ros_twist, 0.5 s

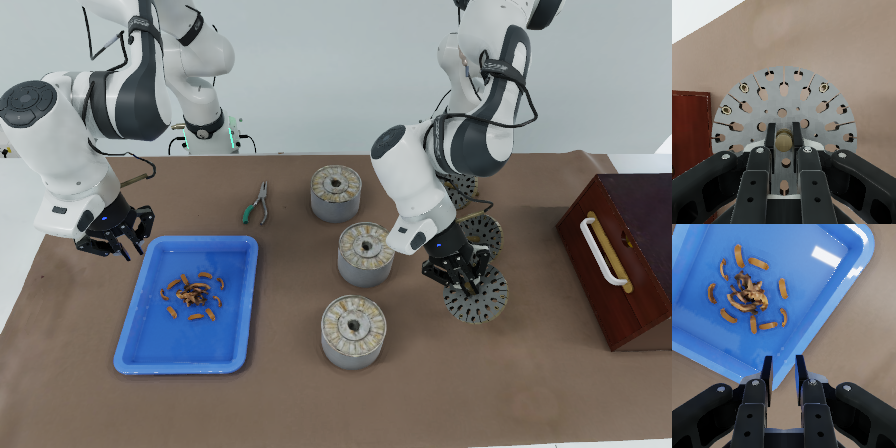R 599 -424 202, 0 0 -100, 50 -86 0, 21. L 682 223 164, 39 52 -76, -6 -81 -59, 16. Camera 1037 -77 865, -59 5 -80, 5 100 3

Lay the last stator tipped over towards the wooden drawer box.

right_twist: {linear: {x: 0.000, y: 0.000, z: 0.000}, angular: {x: 0.00, y: 0.00, z: 0.00}}
right_gripper: {position: 0.021}
left_twist: {linear: {x: -0.018, y: 0.111, z: -0.108}, angular: {x: 0.33, y: -0.04, z: 0.11}}
left_gripper: {position: 0.000}
